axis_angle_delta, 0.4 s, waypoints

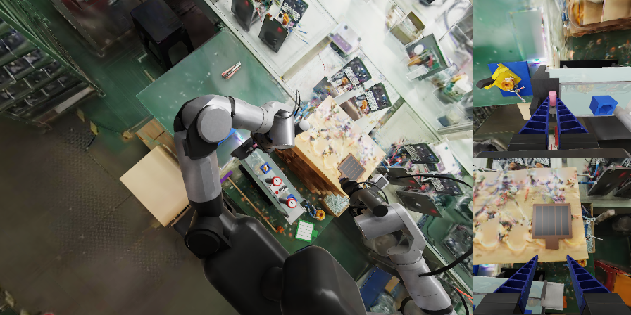R 471 -117 342, 53 0 -85, 0 -100 0, 60. L 326 263 251, 0 0 -100, -8 -100 0, 14. Camera 75 312 1058, 18 -4 -98, 71 -68 16

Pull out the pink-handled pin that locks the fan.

right position: 0.0 0.0 0.0; gripper: 6.0
left position: 5.0 -1.3 0.5; rotation: 0.07 -0.92 0.38 0.5; gripper: 0.0
